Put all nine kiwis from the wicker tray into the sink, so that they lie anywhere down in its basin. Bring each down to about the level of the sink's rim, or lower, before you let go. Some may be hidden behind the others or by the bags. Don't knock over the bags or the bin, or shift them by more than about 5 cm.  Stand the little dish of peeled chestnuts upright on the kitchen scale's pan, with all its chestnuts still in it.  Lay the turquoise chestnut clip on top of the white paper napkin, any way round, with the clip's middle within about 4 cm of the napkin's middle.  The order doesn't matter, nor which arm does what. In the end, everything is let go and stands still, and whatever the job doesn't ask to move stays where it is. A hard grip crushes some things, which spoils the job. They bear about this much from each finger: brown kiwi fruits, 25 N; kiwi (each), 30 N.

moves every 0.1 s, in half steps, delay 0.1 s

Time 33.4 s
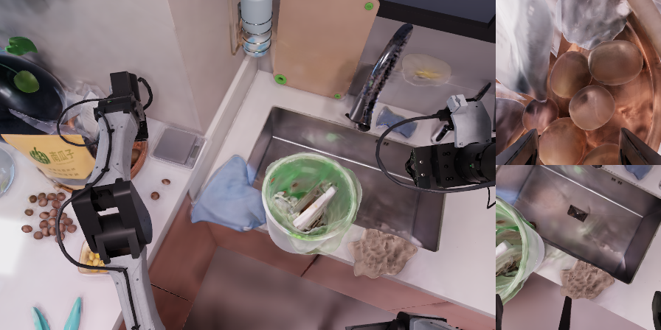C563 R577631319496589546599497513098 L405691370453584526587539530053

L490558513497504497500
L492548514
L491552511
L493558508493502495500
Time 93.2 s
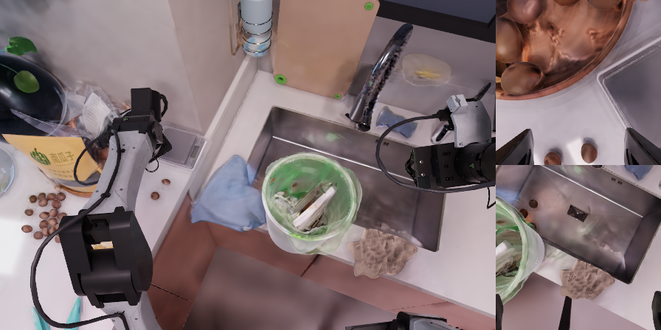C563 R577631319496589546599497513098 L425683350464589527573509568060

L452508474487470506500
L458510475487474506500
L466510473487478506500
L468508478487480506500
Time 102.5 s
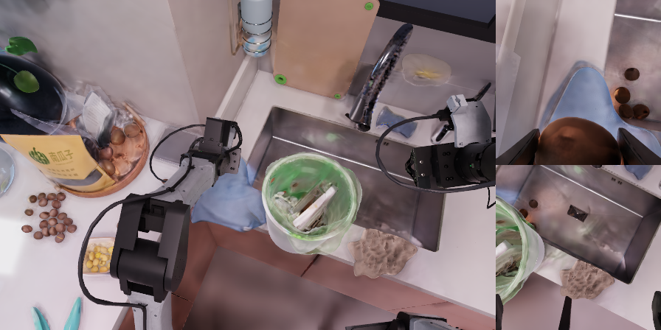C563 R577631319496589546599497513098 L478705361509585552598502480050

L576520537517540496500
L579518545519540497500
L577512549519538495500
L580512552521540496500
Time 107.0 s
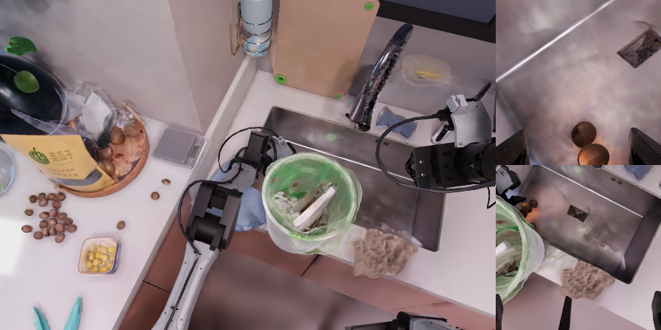C563 R577631319496589546599497513098 L521751379555573540553507415066

L497480501
L495462502
L482420501500496500500
L471372508502492501500
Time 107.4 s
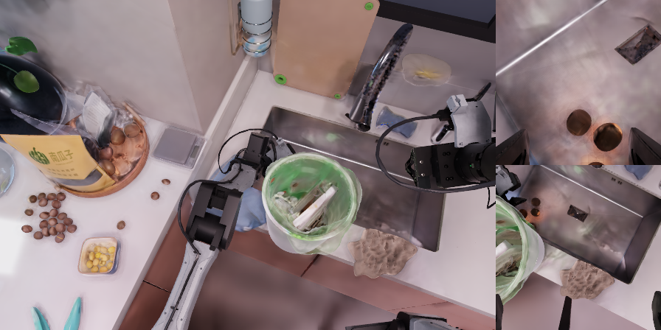C563 R577631319496589546599497513098 L521752377555574538553505415066

L447336509506478502500
L455358521511478500500
L435374511507468503500
L419398498504458506494
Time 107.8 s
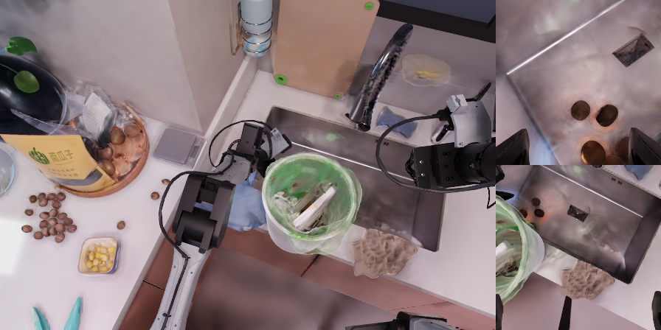C563 R577631319496589546599497513098 L515732376552574542558505418066

L395406471496448509494
L387388476500442511494
L385366490506440511500
L387370496508438512500
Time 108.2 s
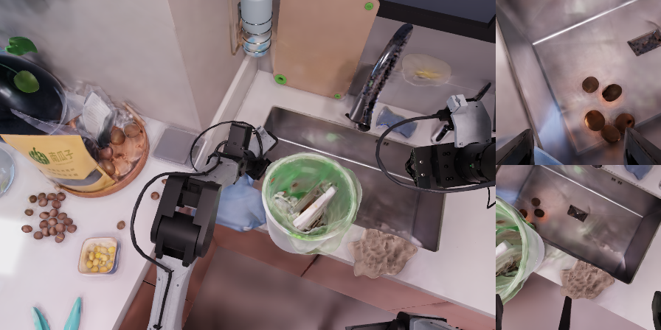C563 R577631319496589546599497513098 L502720369539579548573505432059

L385386486504438512500
L383414474499436513500
L382434467495436513500
L385446469492438514494
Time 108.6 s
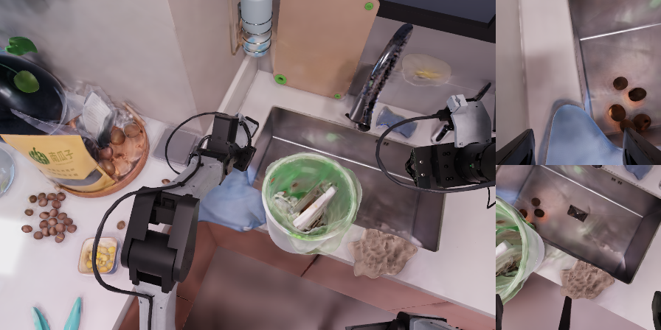C563 R577631319496589546599497513098 L487702367521578559588510454058

L390450473492438514494
L414462478496452511500
L413464476496450511500
L406464475495446513500
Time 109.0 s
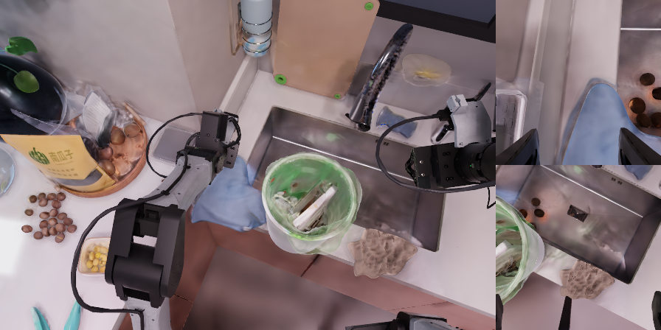C563 R577631319496589546599497513098 L474696365503580560596513477053

L396462473494440515500
L389458475496438516500
L391452482498436514500
L391448486500436515500
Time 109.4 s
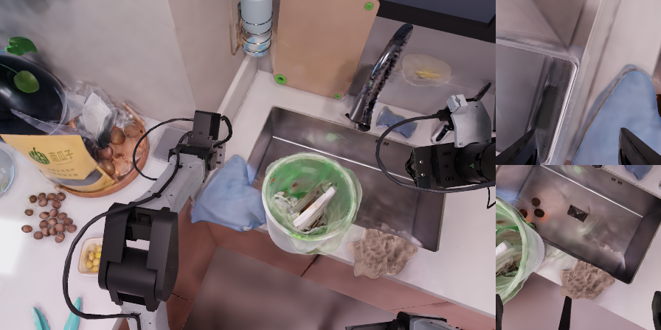C563 R577631319496589546599497513098 L462695361485583554598517500053

L395452488500436515500
L396462484500436517500
L396476480495434517500
L394492474493434519500
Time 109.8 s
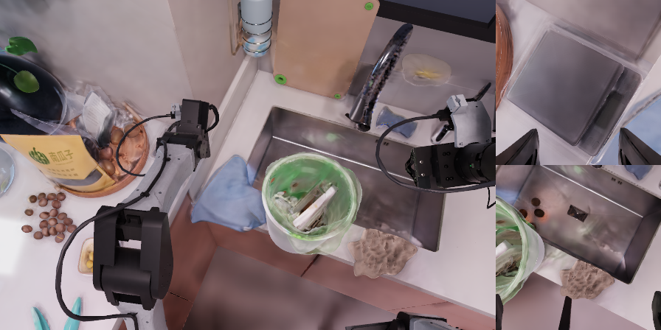C563 R577631319496589546599497513098 L449687361468581549594521527053

L393506472488434519500
L391512465486436518500
L391508465485436520500
L390502462485436520500
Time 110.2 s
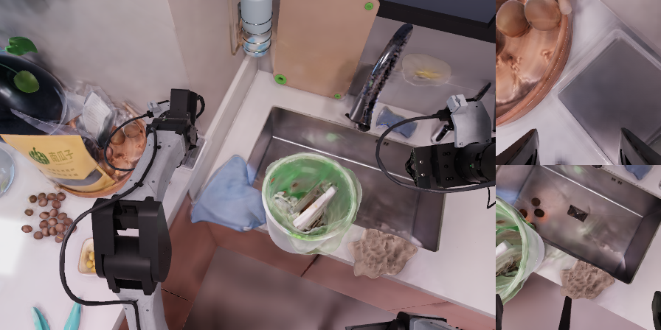C563 R577631319496589546599497513098 L435687360453581535582525552053

L391500460487438521500
L398502454485442520500
L417504454484454517500
L429504456485462516500
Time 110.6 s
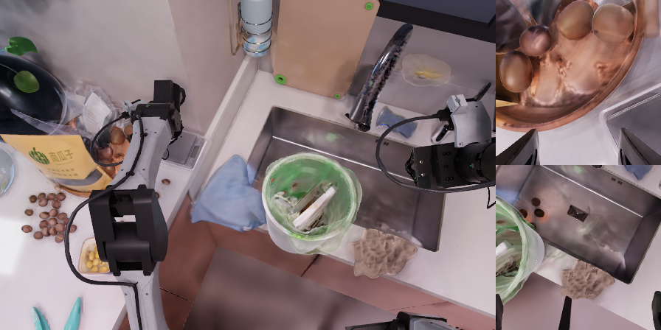C563 R577631319496589546599497513098 L421686359442579519563529572053

L441504459485470516500
L445502465488476514500
L450502469488480514500
L456502471488482514500
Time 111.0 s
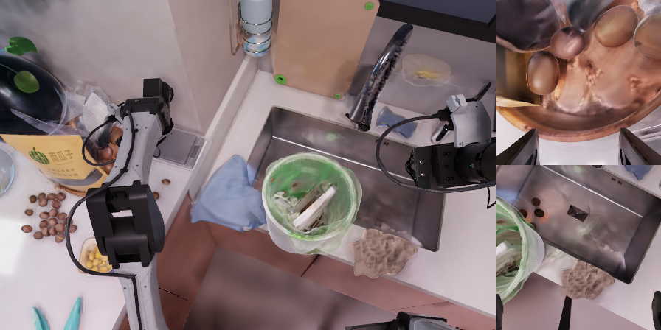C563 R577631319496589546599497513098 L415686356439579510553531579053

L460502475488484514500
L463504474488486514500
L463504474488488513500
L461502474488488513500
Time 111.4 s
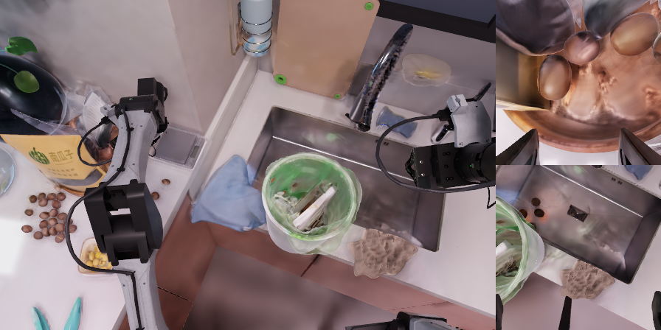C563 R577631319496589546599497513098 L411687355438578506548532582053

L466500478490488513500
L471500482490490513500
L479502483488494513500
L481502482488494513500
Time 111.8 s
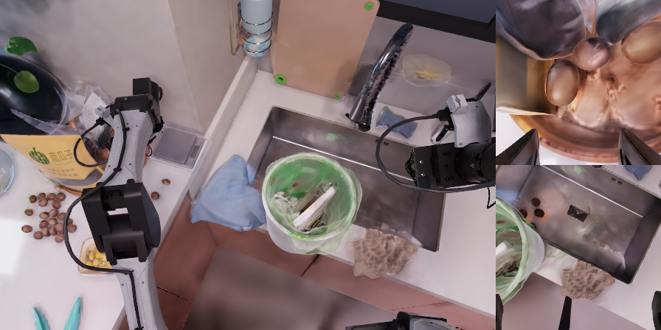C563 R577631319496589546599497513098 L409686354437578504545532583053

L481502482488496513500
L481502482488496513500
L484502485492496510500
L487500488493496508500
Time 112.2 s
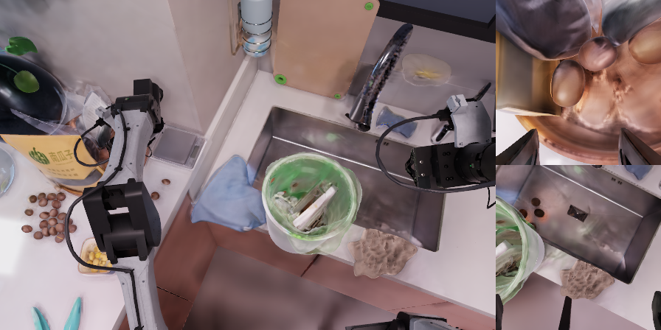C563 R577631319496589546599497513098 L408687353435576501544536583053

L491498494
L494496498
hold
hold
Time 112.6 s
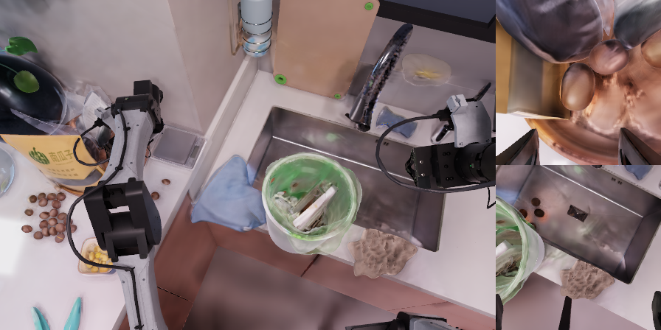C563 R577631319496589546599497513098 L406687352433574498541539582053

hold
hold
L493514501501502498495
L482528501501502496495
L465550501501502496495
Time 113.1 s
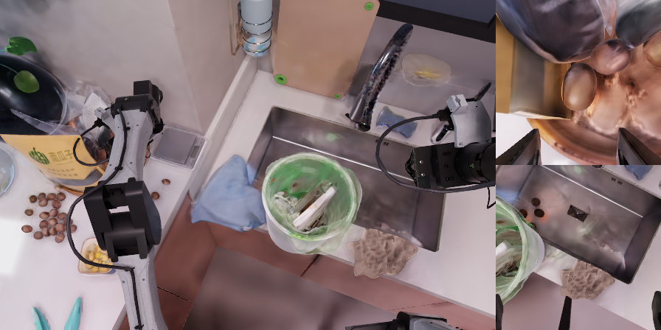C563 R577631319496589546599497513098 L406687352433574498541539582049

L457560500502504494500
L463554507504504495500
L471546512505506493500
L480536518506508496500
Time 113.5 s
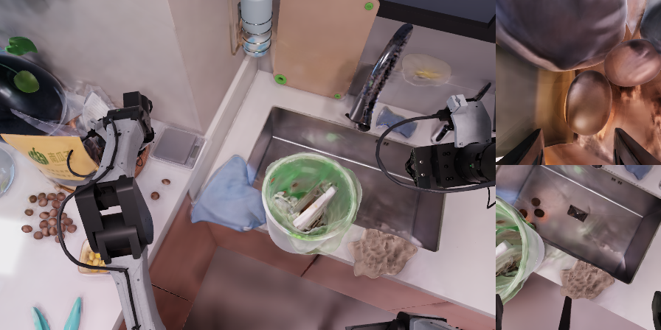C563 R577631319496589546599497513098 L399695349433574495539541582046

L486540514502508494500
L488542508500506494500
L491540507500506494500
L494536504500504494500
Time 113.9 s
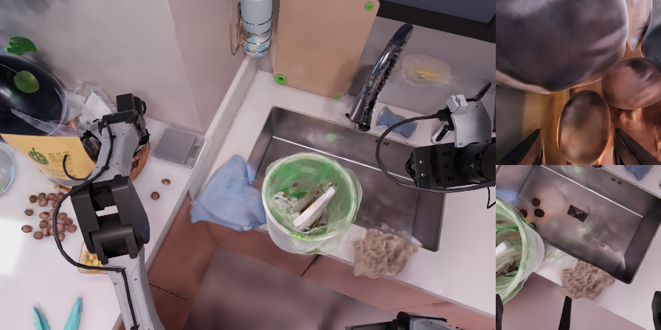C563 R577631319496589546599497513098 L394698351433574498540538583046

L495536502498504495500
L495534502498504495500
L494534500498504495500
L496530500498504495500
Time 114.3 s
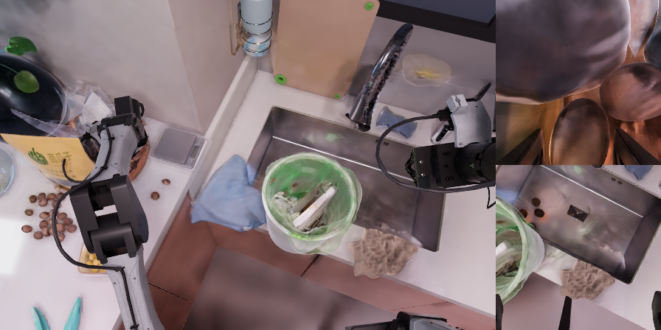C563 R577631319496589546599497513098 L393701352433574499540538583046

L498526499498504495500
L503524499498504495500
L504522500498504495495
L505522498498504495495
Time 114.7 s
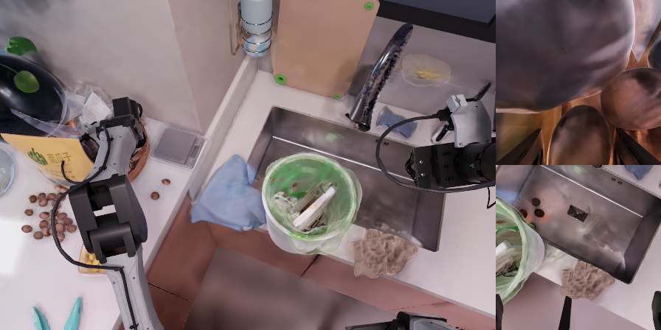C563 R577631319496589546599497513098 L392702352433574499540538583045

L507520499498504495495
L507520499496504494495
L506516500498504495495
L506514500498504495495
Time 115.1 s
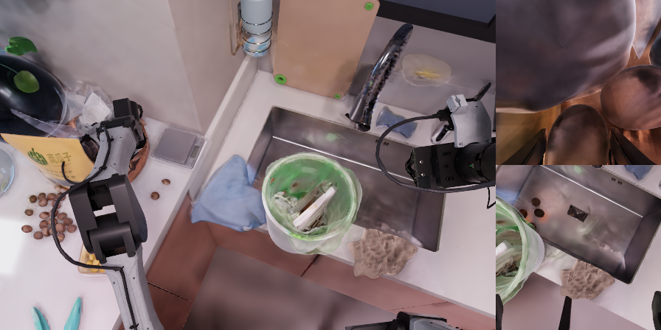C563 R577631319496589546599497513098 L392702352433574499541538583040

L506514500500502494508
L504514500
L504514500
L504512500
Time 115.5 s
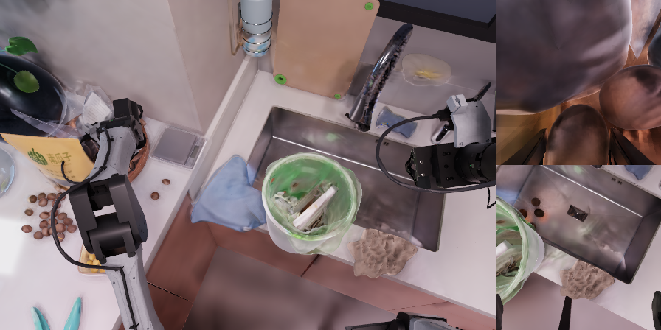C563 R577631319496589546599497513098 L392702352433574499542539582040

L505512498
L505512498
L505512498
L505512498
L505512498
L505512498
L505512498
L505512498
L505512498
L505512498
L511498500
L515482500
L522464500
L528448500
L536430502
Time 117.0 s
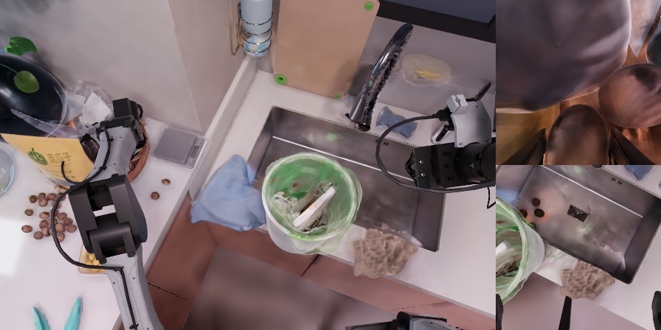C563 R577631319496589546599497513098 L392702351434575499543539582040

L539412505
L545386512507500503500
L545368512507500505500
L558374511507506505500
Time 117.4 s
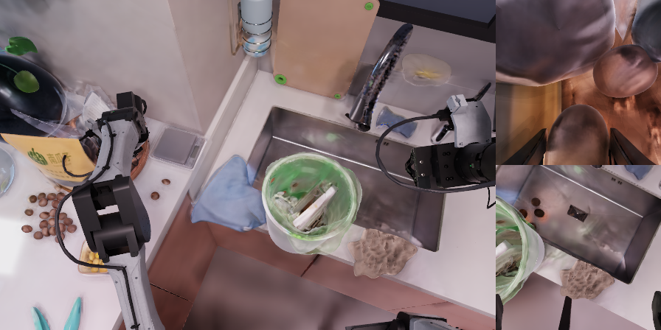C563 R577631319496589546599497513098 L398696352437577498545539581040

L571390507507510503500
L578414499504514501500
L587418503506520500500
L588418507511524500500
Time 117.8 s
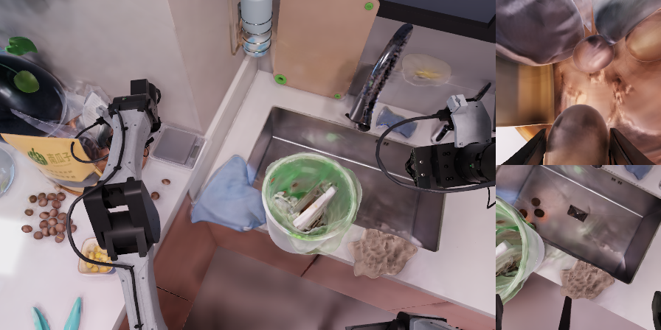C563 R577631319496589546599497513098 L408689355438578501551539577040

L589418510513526499500
L562426512516520502500
L563434515517524500500
L569444515518532499500
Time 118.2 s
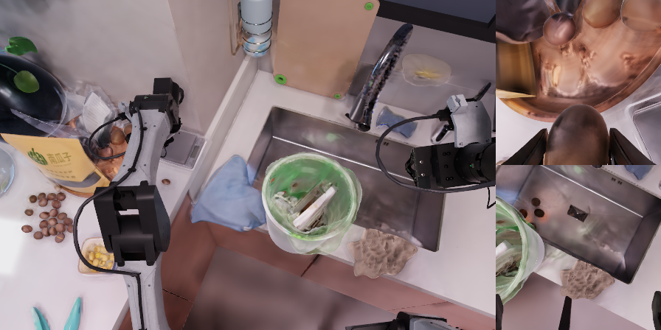C563 R577631319496589546599497513098 L422686355440580509561538570040

L560444516518530499500
L571444522521536496500
L581444528524542495500
L589452525523550492500
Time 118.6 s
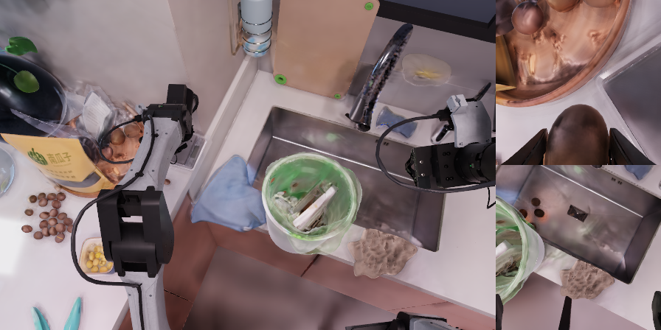C563 R577631319496589546599497513098 L431688354445582517572536559040

L593454527525554493500
L591456532525554491500
L588458533528554490500
L589460536529554488500
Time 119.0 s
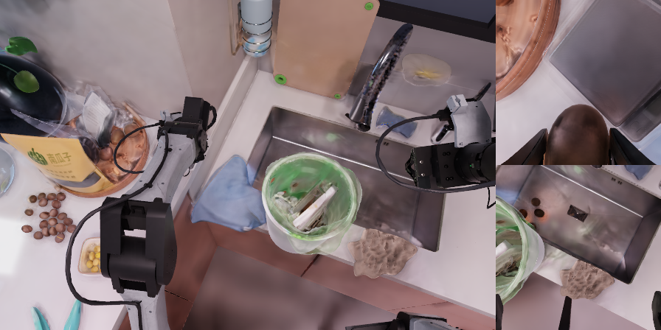C563 R577631319496589546599497513098 L444691353456584531587531539040

L589462536527556487500
L593462542529556488500
L595464543529556488500
L599468544529556488500
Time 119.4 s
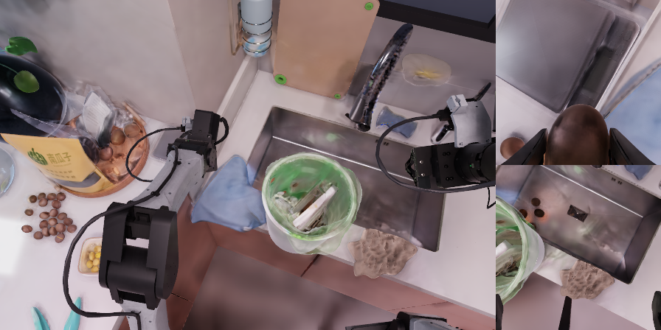C563 R577631319496589546599497513098 L456697354472586542596524515040

L600470547528556485500
L575456545529540488500
L574466547526540489500
L576480546524542488500
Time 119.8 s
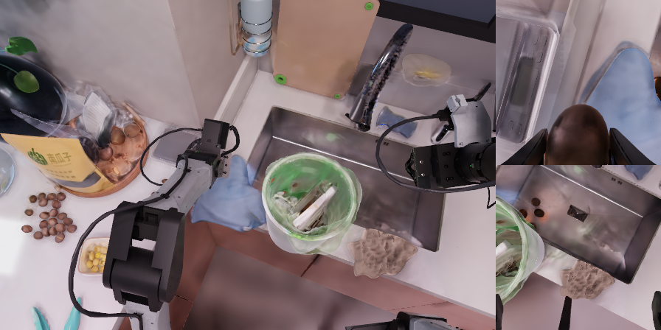C563 R577631319496589546599497513098 L467701356488586550598518492040

L570482541521536491500
L575502539519538490500
L579516539516540492500
L571514537515536491500
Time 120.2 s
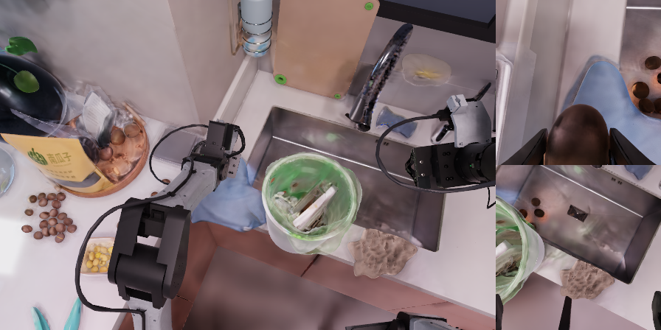C563 R577631319496589546599497513098 L475702359499584554596515478040

L577516540515538491500
L580510547518540488500
L582502554522538487500
L585500562523540486500
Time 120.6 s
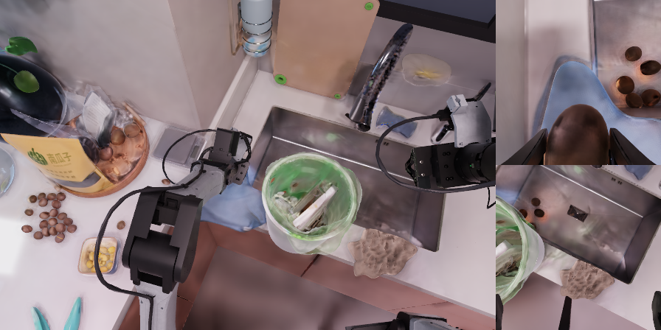C563 R577631319496589546599497513098 L484715360512585551591511460040

L588500566525540486500
L589502568525540486500
L590506566522540487500
L591510563520540487500
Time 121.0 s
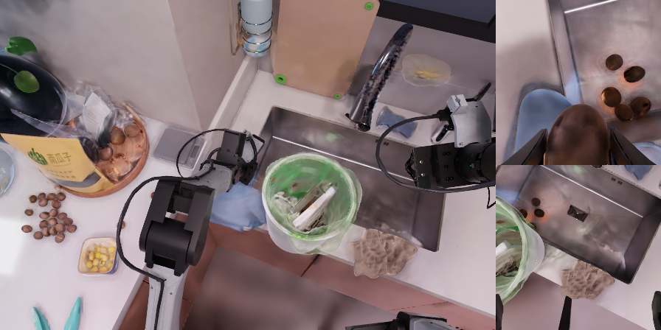C563 R577631319496589546599497513098 L493724365525583550583508445040

L591510563520542487500
L589512557520542487500
L589514553519540486500
L589516551517540485500
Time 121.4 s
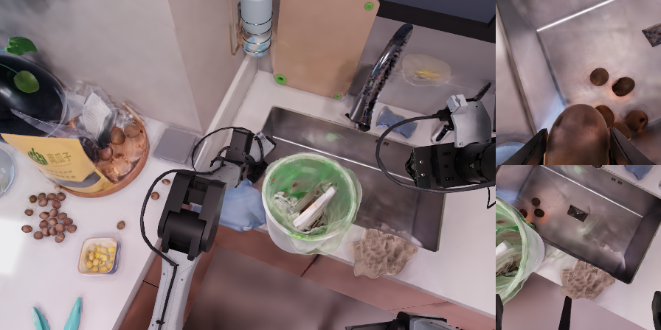C563 R577631319496589546599497513098 L503734371537581546572507431040

L572498540516530487500
L566502533513528488500
L559506524513524490500
L560508533513522490500
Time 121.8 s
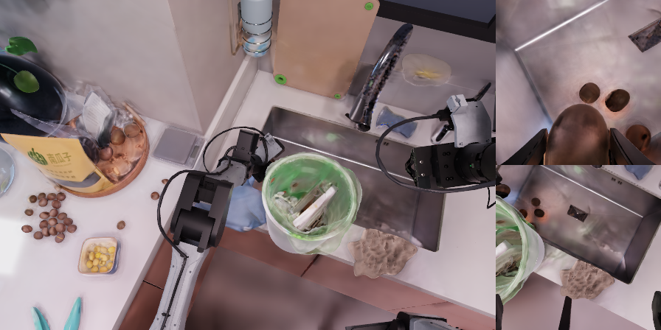C563 R577631319496589546599497513098 L510742375546578543563506422040

L555510524510520491500
L550500520509518493500
L545490518509514493500
L540484518510512491500
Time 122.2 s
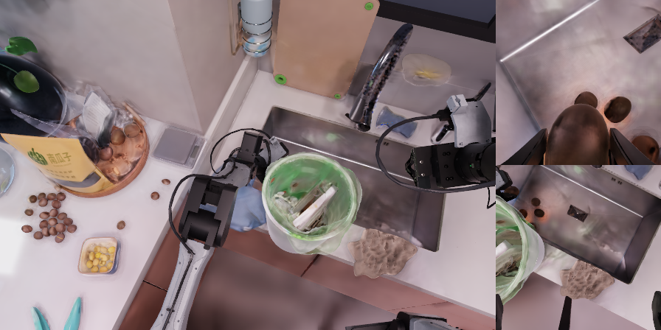C563 R577631319496589546599497513098 L515749377550577540557506418040

L537480519510510491500
L536482519509510493500
L534482518509508493500
L536480519509508493500
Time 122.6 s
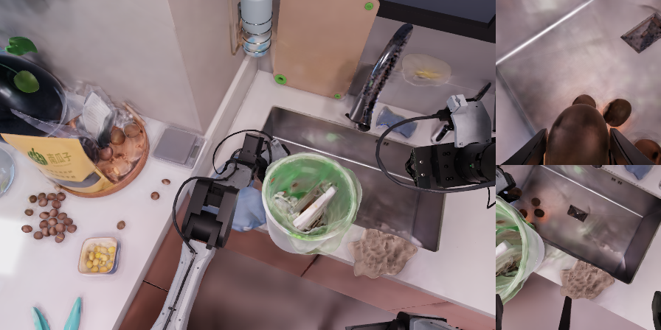C563 R577631319496589546599497513098 L516752377551576539555506417040

L536480517509508493500
L534476518509508493500
L530470516509506493500
L528466516509506493500
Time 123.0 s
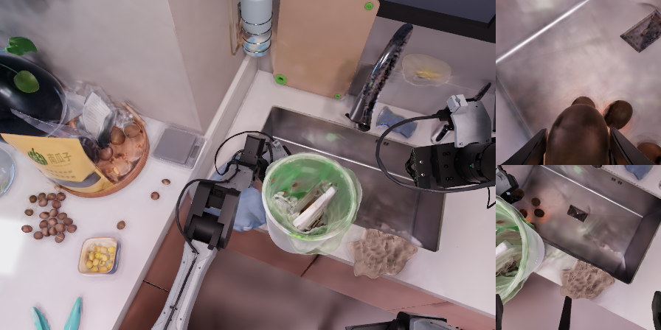C563 R577631319496589546599497513098 L517755378552576539554506416040

L527464518509506493500
L527464518509506493500
L527464518509506493500
L524468514509504493500
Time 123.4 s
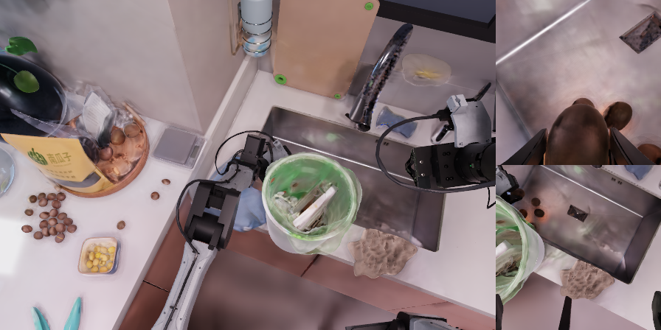C563 R577631319496589546599497513098 L518754378552576539553506416040

L518478509506502496500
L510484506
L503486508
L500486511
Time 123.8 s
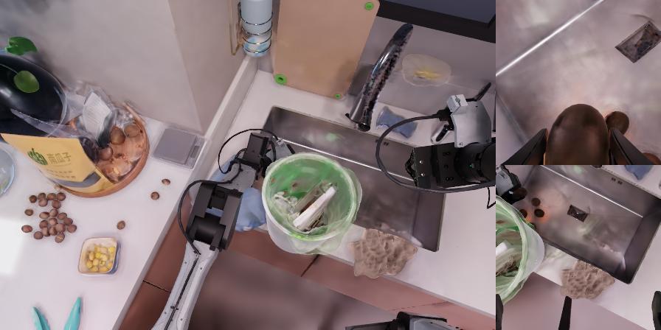C563 R577631319496589546599497513098 L521752378555574539551507415040

L498488510
L499488508
L497488507
L498490506
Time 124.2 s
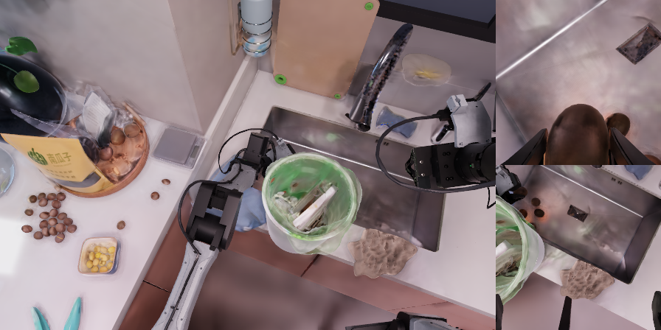C563 R577631319496589546599497513098 L521752379555573540551507415040

L500490506
L500492504
L500492504
L500492504
L500492504
L500492504
L499492502
L499492502
L499494502
L499494502
L499494502
L499494502
hold
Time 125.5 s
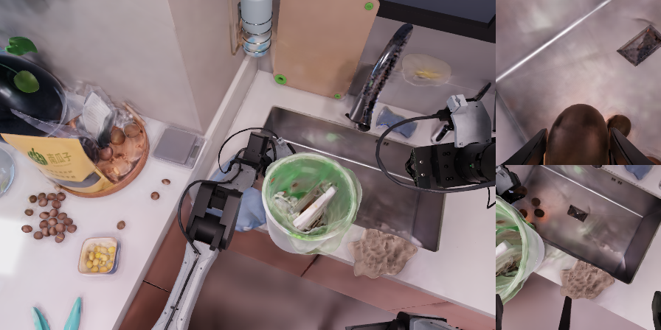C563 R577631319496589546599497513098 L521751379555573540552508415040

hold
L499506497
L500508496
L500508496
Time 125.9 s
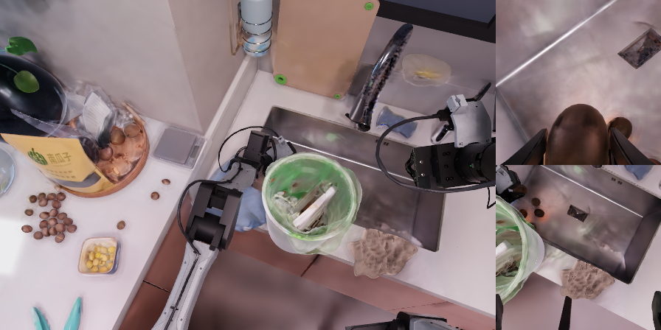C563 R577631319496589546599497513098 L521750380556573541552508415040

L497508497497500501516
L497506497498500499516
L497506497498500499510
L500506496
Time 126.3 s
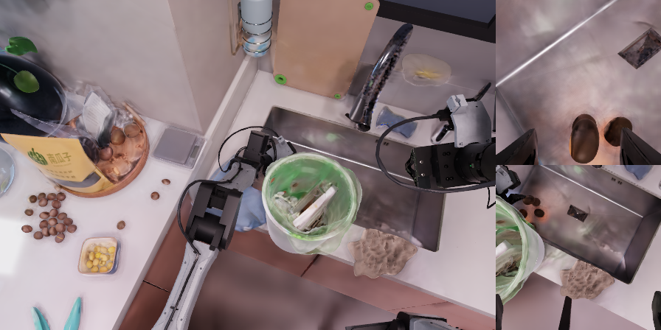C563 R577631319496589546599497513098 L521750380555573541552508415055

L500506496
L500508496
L497488497
L496468499
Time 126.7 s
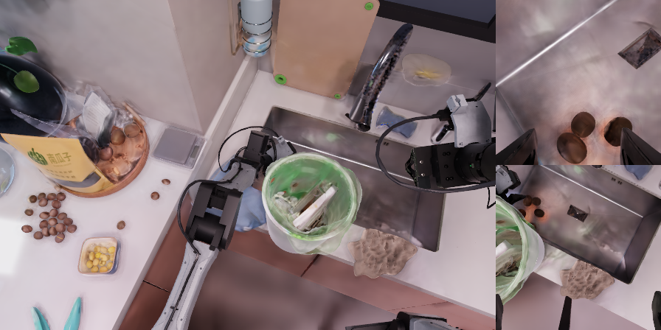C563 R577631319496589546599497513098 L521750380555573541552508415055

L483426500498498499500
L472386506500494500500
L445362504504480500500
L420360500507466499500
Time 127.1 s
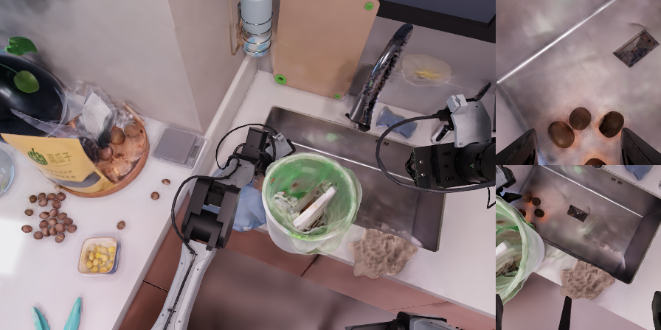C563 R577631319496589546599497513098 L519741378554574540553507415055

L400378492506454500500
L393394493508446501500
L389402492508442501500
L389402492508442501500
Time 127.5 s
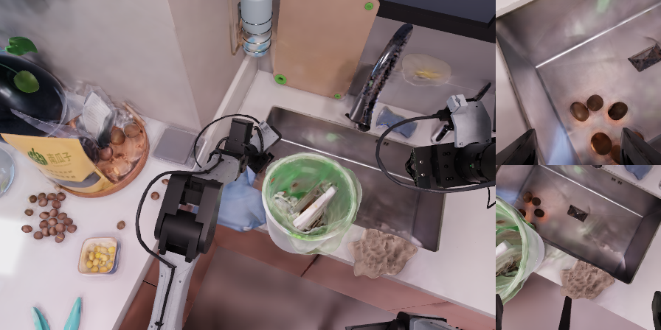C563 R577631319496589546599497513098 L505720374545573551569508428055

L387400496510440502500
L387402497510440502500
L388416494508438501500
L390430490506438500500
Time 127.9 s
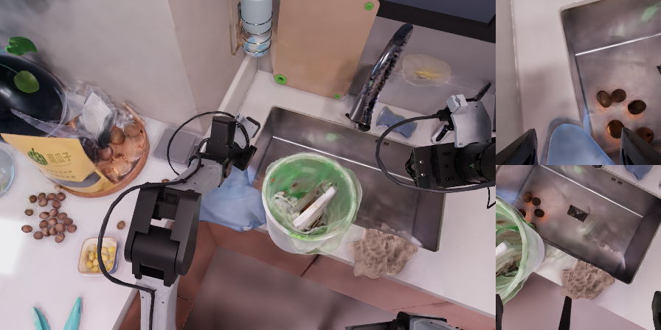C563 R577631319496589546599497513098 L489703371529572564586510450055

L392448489504440501500
L398458487503442503500
L420476489501454503500
L417482486500454504500
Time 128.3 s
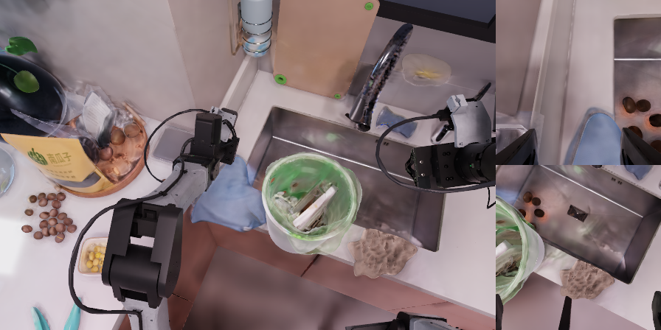C563 R577631319496589546599497513098 L475692370511569572596511475055

L412484484499450504500
L400486481499442504500
L393482481501438503500
L394488479501436503500
